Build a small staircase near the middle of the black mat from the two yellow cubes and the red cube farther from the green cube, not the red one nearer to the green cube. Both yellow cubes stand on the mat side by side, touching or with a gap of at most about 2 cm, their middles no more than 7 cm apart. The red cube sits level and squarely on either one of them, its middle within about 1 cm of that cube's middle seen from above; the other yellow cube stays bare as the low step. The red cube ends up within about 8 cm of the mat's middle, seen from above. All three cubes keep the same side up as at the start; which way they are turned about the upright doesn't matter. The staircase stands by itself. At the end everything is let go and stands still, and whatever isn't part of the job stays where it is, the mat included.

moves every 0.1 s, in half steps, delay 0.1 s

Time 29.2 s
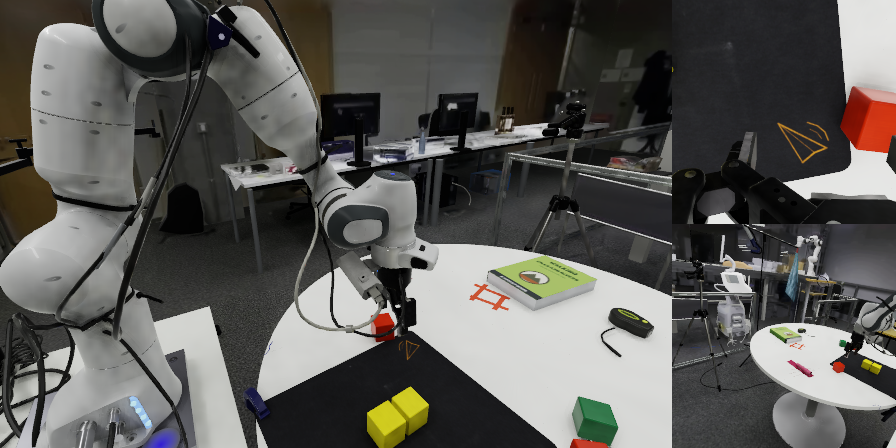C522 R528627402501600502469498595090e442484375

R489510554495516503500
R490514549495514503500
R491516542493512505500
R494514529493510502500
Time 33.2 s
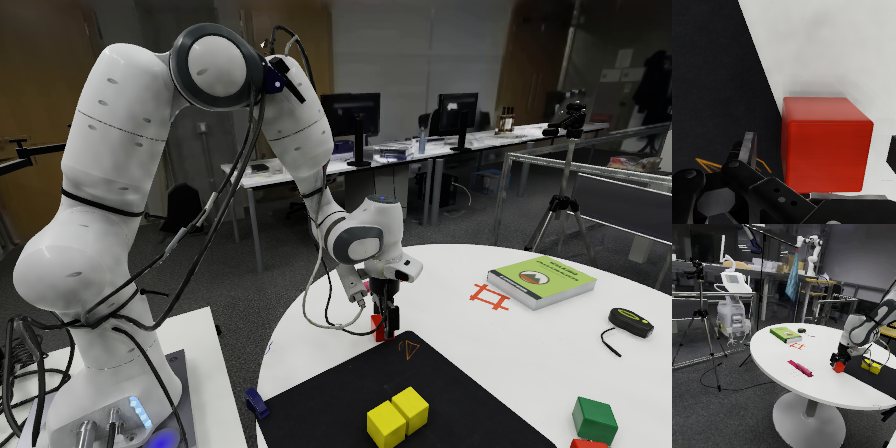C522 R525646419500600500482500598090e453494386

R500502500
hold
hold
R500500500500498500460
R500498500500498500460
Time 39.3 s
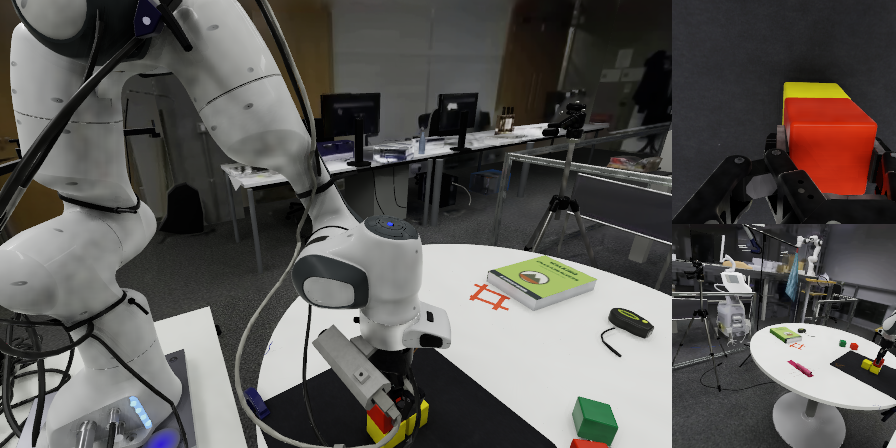C522 R518633352500600500448500585050e440482362

hold
hold
R500500500500500500540
R500500500500500500540
R500500500500500500540
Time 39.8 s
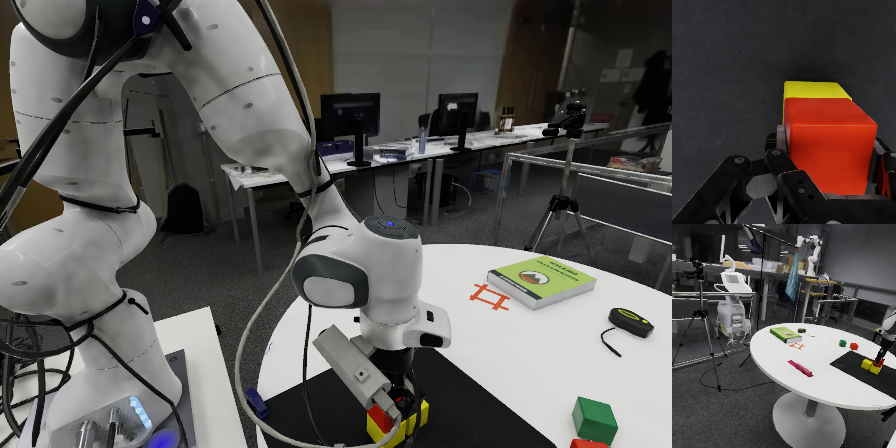C522 R518632352500600500448500585057e439482362

R500500500500500500533
R500494500500500500524
R498486499500500500515
R497466500500500500506
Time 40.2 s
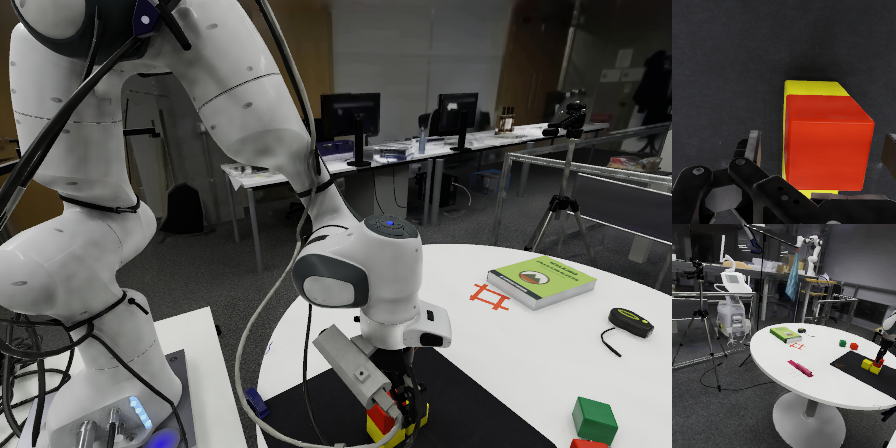C522 R518632352500600500448500585088e439481362

R497448500
R493422499
R491402498
R491404495
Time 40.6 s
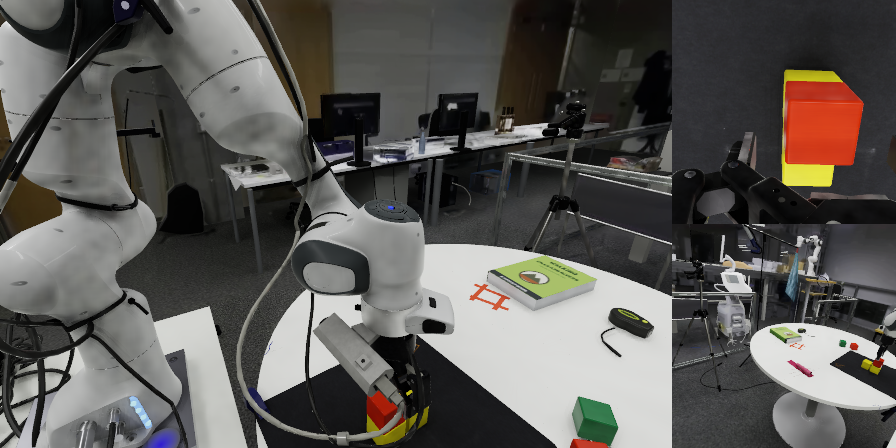C522 R519625353501600501448500585090e434479362

R489414494
R489446494
R491474492496502505500
R491494492496502505500
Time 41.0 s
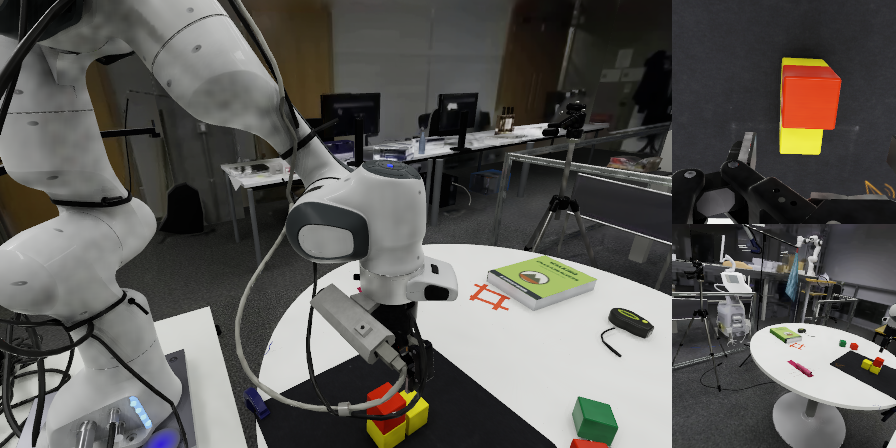C522 R519613353502600502447500585090e424476363

R492504491496502505500
R494506492496502505500
R495504493496502505500
R497504495496502505500
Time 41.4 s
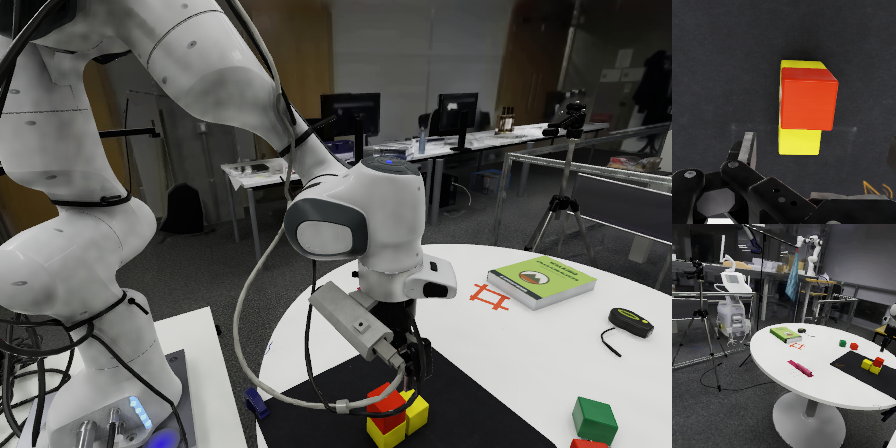C522 R518612353501600501447500585090e423475363

hold
hold
R504502501
R507502501
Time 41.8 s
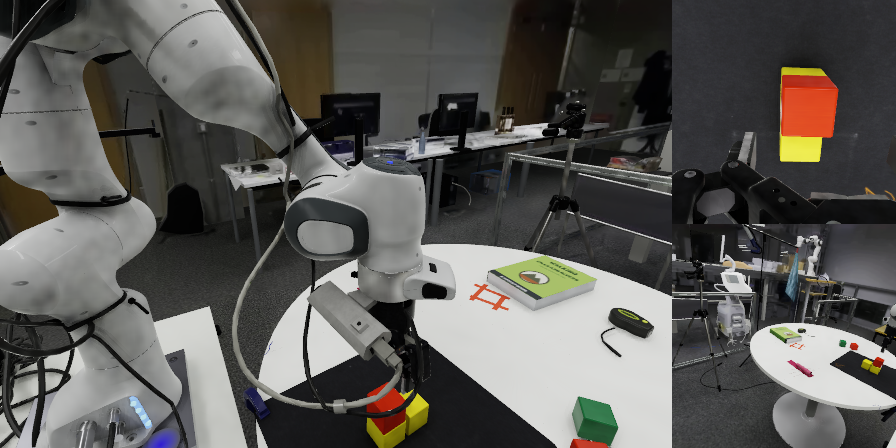C522 R517612352500600500448500585090e423475363

R506500499
R506500499
R506502499
R506502499
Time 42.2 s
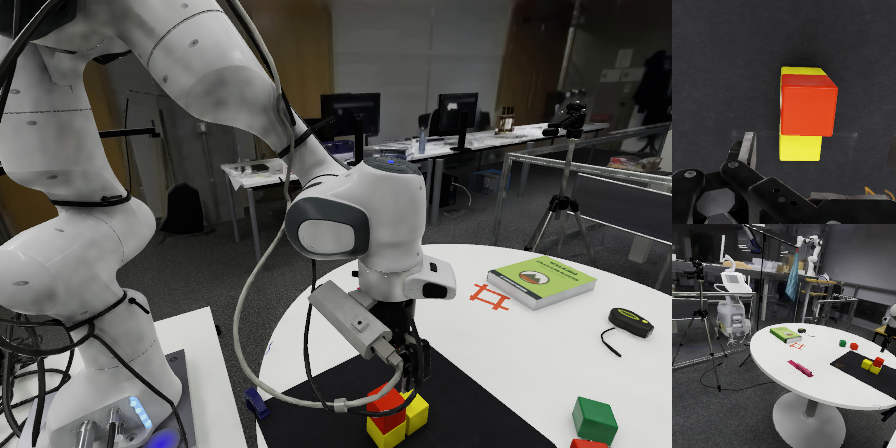C522 R517612352500600500448500585090e423475363

hold
hold
hold
hold
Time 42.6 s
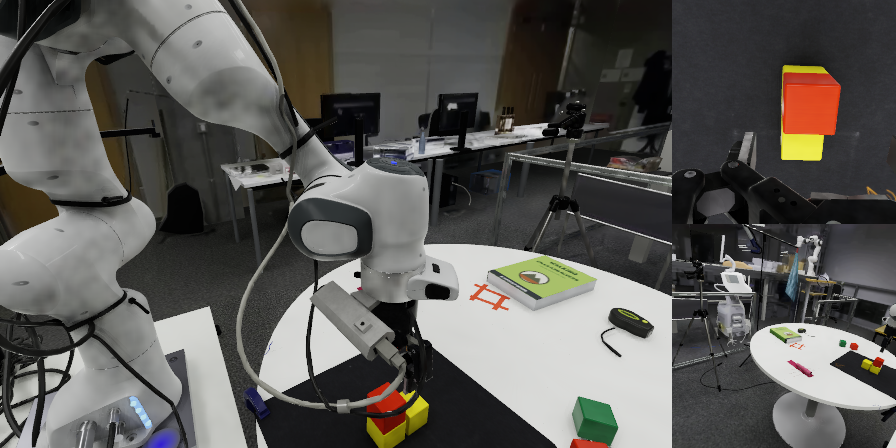C522 R518613352499600500448500585090e424476363

hold
hold
hold
hold
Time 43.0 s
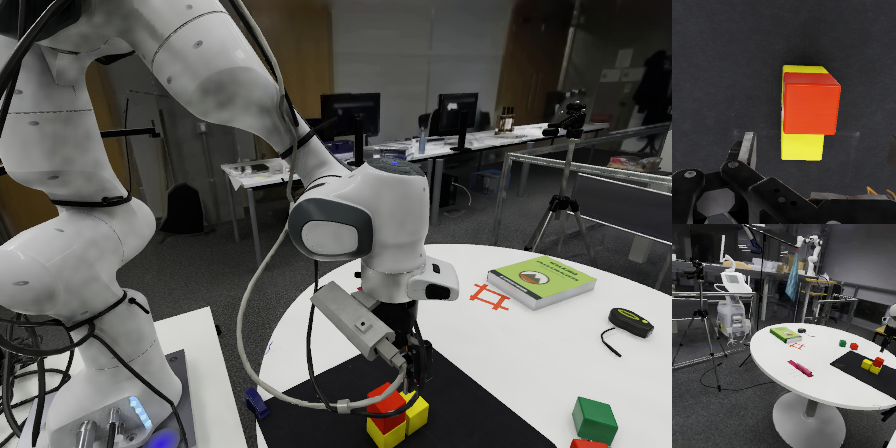C522 R518613352499600500448500585090e424476363

hold
hold
hold
hold
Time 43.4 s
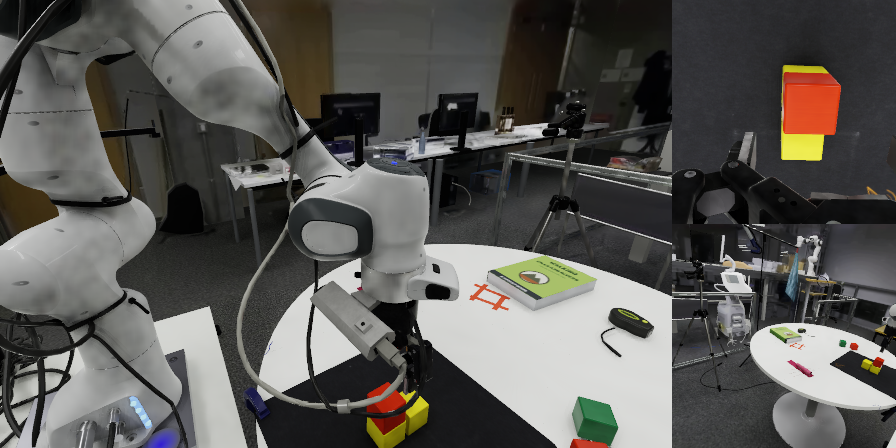C522 R518613352499600500448500585090e424476363

hold
hold
hold
hold
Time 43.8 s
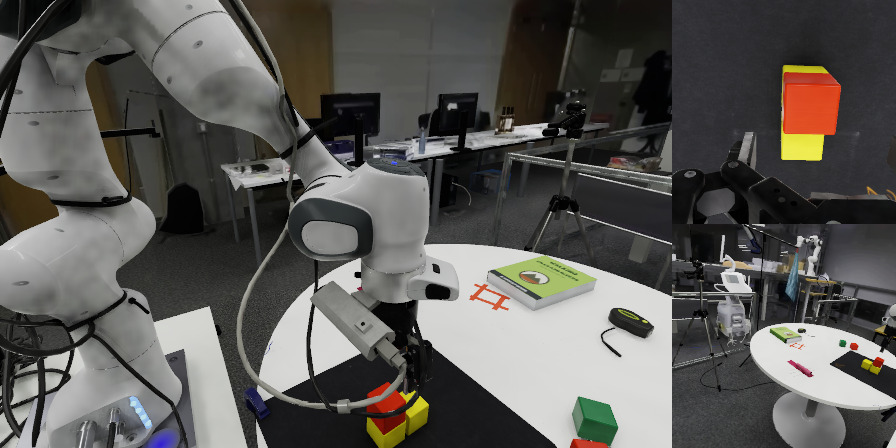C522 R518613352499600500448500585090e424476363

done
